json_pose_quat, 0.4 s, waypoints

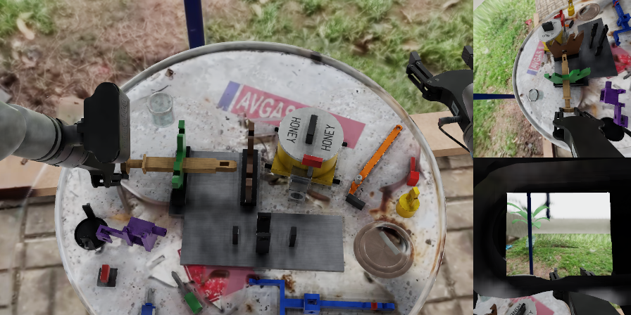R 525 -222 254, 96 16 -25, 17 -99 2, 66. L 461 232 59, 37 -25 -89, -92 -1 -38, 36. Camera 12 29 846, 51 2 -86, 4 -100 0
{"right": {"position": [0.525, -0.222, 0.254], "rotation": [0.044, -0.787, -0.073, -0.611], "gripper": 0.066}, "left": {"position": [0.461, 0.232, 0.059], "rotation": [0.049, -0.675, 0.701, -0.225], "gripper": 0.036}}

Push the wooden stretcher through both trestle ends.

{"left": {"position": [0.461, 0.223, 0.060], "rotation": [0.046, -0.673, 0.702, -0.228], "gripper": 0.000}}
